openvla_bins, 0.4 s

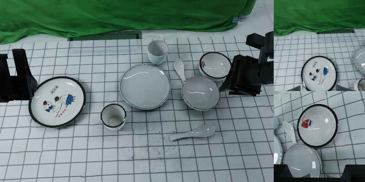R 279 1 668, -26 2 97, 94 25 25, 34. L -273 -14 495, 1 -37 93, 100 0 -1, 74. Camera 676, 0 -45 -89

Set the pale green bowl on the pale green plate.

127 132 146 128 128 128 99 128 128 128 128 128 128 255
